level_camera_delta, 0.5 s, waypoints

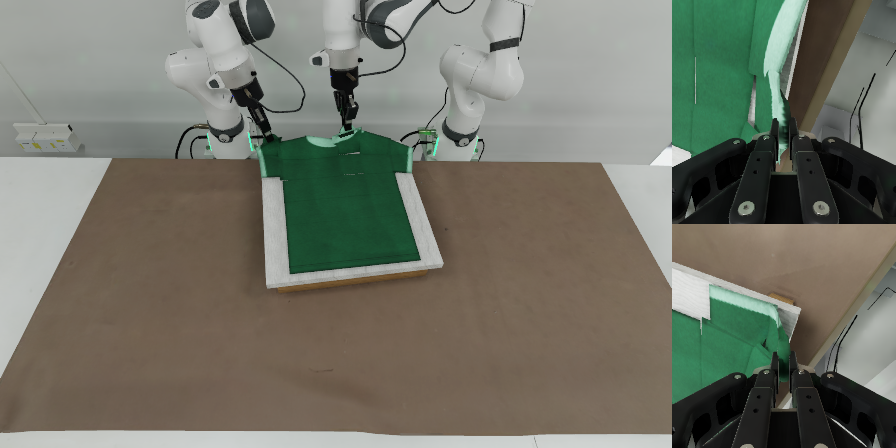R -178 737 839, 30 94 -16, -38 27 88, 12. L 44 729 882, 8 97 -24, -32 26 91, 11. Camera 880, 1 81 59, 100 -2 0

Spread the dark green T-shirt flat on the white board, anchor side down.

R498505501501500500489 L498506511504503499489
